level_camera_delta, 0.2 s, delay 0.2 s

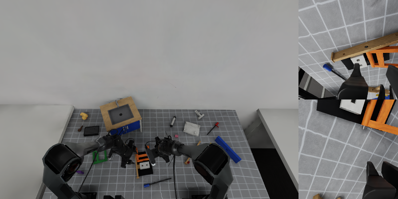R 65 899 342, -7 96 26, -41 -26 87, 19. L -83 882 296, 41 91 -3, 27 -9 96, 46. Camera 965, 0 78 63, 100 0 0

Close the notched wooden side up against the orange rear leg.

R566497503495483480511 L501506507508526508501
